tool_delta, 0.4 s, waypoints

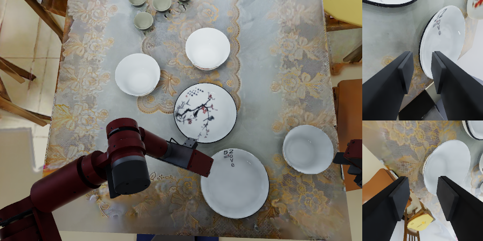R 379 674 59, -27 95 17, -81 -32 50, 38. L 19 707 58, 50 85 -15, 79 -53 -32, 25. Camera 787, -3 97 24, 100 3 0

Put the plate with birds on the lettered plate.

R500500500500500500501 L565430446497517469503
